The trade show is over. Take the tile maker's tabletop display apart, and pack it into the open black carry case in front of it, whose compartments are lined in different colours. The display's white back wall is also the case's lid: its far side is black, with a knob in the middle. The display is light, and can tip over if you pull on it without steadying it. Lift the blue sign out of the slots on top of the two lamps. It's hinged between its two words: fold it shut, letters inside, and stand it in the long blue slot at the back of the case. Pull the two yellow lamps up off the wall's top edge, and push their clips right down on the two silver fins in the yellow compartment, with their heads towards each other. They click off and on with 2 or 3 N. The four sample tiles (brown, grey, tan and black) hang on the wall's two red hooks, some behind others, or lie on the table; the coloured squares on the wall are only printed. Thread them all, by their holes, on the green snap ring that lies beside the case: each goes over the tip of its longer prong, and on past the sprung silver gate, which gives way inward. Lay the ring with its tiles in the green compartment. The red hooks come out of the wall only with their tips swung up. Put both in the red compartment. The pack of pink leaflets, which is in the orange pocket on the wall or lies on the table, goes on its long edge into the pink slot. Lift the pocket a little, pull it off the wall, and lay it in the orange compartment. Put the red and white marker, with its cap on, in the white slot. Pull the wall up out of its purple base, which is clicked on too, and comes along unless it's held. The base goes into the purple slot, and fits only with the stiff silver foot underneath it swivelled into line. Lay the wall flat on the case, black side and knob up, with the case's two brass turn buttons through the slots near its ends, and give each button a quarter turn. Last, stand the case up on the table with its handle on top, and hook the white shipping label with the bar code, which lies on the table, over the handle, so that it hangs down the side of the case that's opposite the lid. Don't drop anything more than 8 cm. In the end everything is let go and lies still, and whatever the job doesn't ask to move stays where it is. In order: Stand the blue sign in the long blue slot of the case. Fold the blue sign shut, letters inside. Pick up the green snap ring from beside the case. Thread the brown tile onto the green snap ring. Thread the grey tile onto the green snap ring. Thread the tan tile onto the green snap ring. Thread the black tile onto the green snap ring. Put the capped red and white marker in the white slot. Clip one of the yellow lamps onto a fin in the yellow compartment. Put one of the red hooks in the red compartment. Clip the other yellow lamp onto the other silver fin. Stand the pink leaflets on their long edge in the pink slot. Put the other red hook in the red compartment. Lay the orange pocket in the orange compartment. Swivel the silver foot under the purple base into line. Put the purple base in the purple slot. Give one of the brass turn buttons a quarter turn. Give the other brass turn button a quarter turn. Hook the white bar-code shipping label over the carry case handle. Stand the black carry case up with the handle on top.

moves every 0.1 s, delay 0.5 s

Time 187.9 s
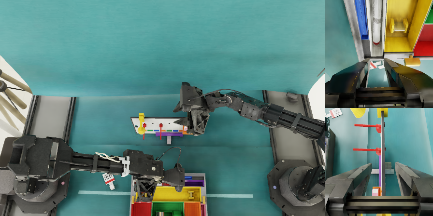C565 R506708337429570504502496600035 L474739288466594500500500400020

L507452520510481488500
L506452520510482488500
L505453521510481488500
L505453521510481488500
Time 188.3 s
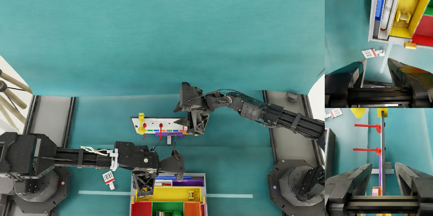C565 R506708337429570504502496600035 L475723293475597503520508402033

L505454521510481488500
L505461521510481488500
L505467522510481488500
L505474522511481488500
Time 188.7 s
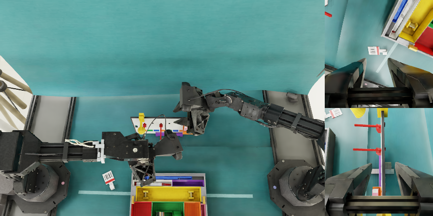C565 R506708337429570504502496600035 L476709299485598510543515411033

L504479522511481488500
L505484522511481488500
L505487522511481488500
L503492523511481489500
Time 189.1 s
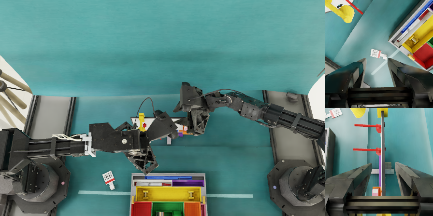C565 R506708337429570504502496600035 L476698306493598518564519426033

L502495522510481489500
L502498523510481490500
L502499523511481490500
L501500523511481490500
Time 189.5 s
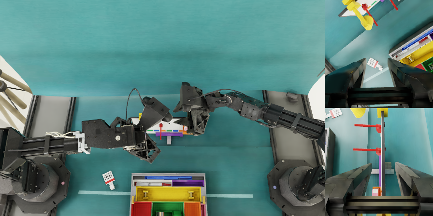C565 R506708337429570504502496600035 L478693312499596529582517446033

L502500522511482490500
L502503524511482490500
L501506525511483491500
L501505520508488494500
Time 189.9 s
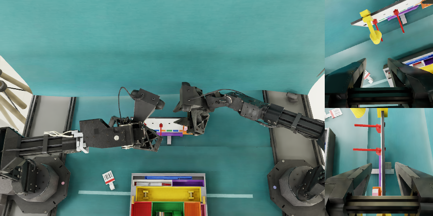C565 R506708337429570504502496600035 L478693319502592540594512468033

L501507516505494497500
L502510513503497499500
L502511512
L501510511
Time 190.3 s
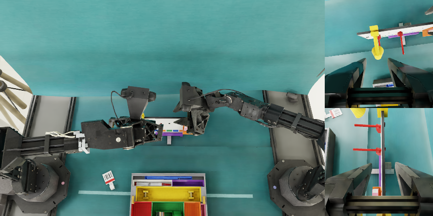C565 R506708337429570504502496600035 L479695326502586550600502492033

L501510510
L501508509502498500500
L501509509
L502509509
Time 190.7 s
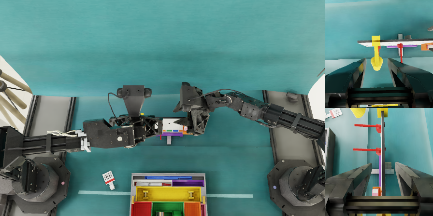C565 R506708337429570504502496600035 L479697329502585553600499497033

L501506508
L501503506
L501502505
L501502504
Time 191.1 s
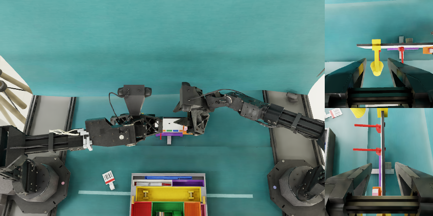C565 R506708337429570504502496600035 L479700331502585553600499498033

L501501504
L501502504
L501501504
L501500502
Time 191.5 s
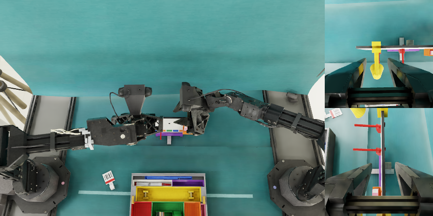C565 R506708337429570504502496600035 L479701332502585553600499498033

hold
hold
hold
hold
L501498500
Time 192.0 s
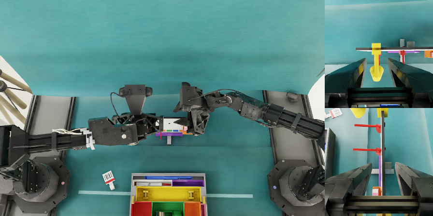C565 R506708337429570504502496600035 L479702333501584554600500499033

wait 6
R495504501500500501488
R490508502500500501488
R491508501499500500493
R490508500
R489506499
R489507500
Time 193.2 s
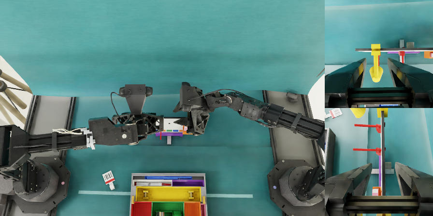C565 R505708337429570504502496600031 L479702333501584554600500499033

R492504500
R493503499
R493503500
R494502500
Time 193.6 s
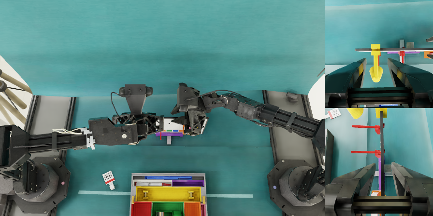C565 R503711338429570504502497600024 L479702333501584554600500499033

R495501499
R496500499
R496500499
R497500499
